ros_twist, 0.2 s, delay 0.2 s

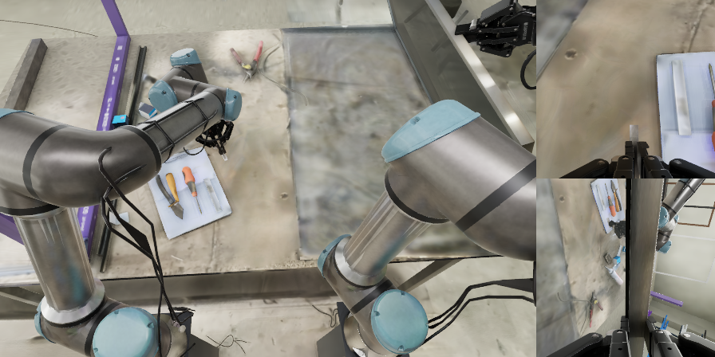R 496 -443 533, 48 76 -44, -1 51 86, 19. L 556 114 107, -29 -20 -94, -37 92 -8, 8. Camera -81 -10 934, 53 -2 -85, -6 -100 -1

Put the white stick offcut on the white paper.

right_twist: {linear: {x: 0.000, y: 0.000, z: 0.000}, angular: {x: 0.00, y: 0.00, z: 0.00}}
right_gripper: {position: 0.000}
left_twist: {linear: {x: 0.004, y: 0.014, z: -0.124}, angular: {x: 0.00, y: 0.00, z: 0.00}}
left_gripper: {position: 0.000}
